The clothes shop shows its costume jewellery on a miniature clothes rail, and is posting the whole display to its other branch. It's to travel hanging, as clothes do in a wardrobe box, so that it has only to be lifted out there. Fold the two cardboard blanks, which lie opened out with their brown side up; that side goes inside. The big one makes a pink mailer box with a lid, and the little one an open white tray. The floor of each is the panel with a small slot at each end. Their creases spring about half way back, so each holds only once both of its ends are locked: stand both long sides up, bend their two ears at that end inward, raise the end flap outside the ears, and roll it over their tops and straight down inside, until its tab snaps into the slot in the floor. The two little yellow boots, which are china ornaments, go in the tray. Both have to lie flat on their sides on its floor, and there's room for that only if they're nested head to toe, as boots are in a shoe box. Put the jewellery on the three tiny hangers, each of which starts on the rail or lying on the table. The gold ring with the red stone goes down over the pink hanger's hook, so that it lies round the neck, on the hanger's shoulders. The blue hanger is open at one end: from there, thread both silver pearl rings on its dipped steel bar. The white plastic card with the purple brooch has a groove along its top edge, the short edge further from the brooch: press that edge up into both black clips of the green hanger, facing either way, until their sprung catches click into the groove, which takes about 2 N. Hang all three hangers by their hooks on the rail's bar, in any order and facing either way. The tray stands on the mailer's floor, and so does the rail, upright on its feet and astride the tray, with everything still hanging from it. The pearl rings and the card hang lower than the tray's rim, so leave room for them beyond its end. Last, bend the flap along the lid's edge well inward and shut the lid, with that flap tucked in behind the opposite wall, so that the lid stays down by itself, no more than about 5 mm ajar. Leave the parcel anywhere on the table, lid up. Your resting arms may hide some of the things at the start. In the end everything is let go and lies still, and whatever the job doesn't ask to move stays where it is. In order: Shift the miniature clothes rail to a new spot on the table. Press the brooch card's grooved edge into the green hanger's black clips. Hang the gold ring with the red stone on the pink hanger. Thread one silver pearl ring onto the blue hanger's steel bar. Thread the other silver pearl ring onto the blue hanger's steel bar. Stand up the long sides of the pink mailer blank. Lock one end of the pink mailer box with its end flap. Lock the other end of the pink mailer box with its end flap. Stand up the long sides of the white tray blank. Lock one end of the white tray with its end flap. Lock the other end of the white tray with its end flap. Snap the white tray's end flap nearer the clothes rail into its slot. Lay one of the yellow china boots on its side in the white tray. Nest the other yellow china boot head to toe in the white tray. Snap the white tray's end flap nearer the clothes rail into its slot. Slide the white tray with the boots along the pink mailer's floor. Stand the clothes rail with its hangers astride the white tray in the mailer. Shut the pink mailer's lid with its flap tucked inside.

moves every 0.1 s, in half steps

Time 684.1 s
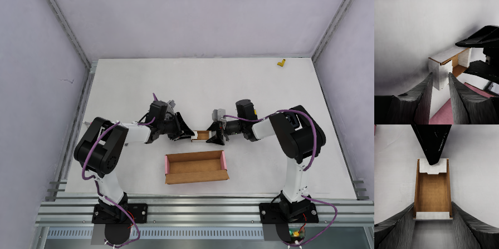C560 R511735368405531500500501600045 L498733371570561537566425501021

L500502493496500514500
L500502493497500517500
L500500493497500517500
L498500492499498518500
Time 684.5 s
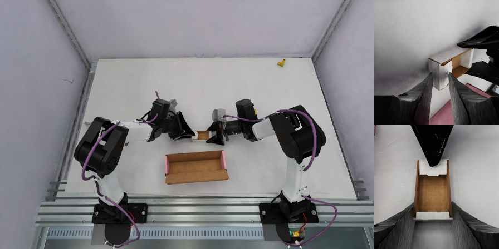C560 R511735368405531500500501600045 L498733371567565536569428501021

L498500492498498520500
L498502492500498521500
L498502492498498520500
L496500491498500520500
